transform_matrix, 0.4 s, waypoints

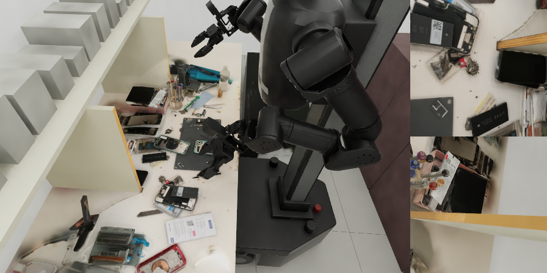R 376 -346 253, 78 20 -59, 25 -97 0, 92. L 298 206 99, 67 1 -74, 3 -100 1, 92. Camera 223 791 886, 5 -68 -73, -100 -8 0
right matrix: 0.574 0.252 0.779 0.376 0.147 -0.968 0.205 -0.346 0.806 -0.003 -0.592 0.253; gripper: 0.092
left matrix: 0.743 0.029 0.669 0.298 0.028 -1.000 0.013 0.206 0.669 0.009 -0.743 0.099; gripper: 0.092

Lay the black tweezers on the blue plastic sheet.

left matrix: 0.846 0.271 0.459 0.209 0.237 -0.963 0.130 0.171 0.477 -0.001 -0.879 0.084
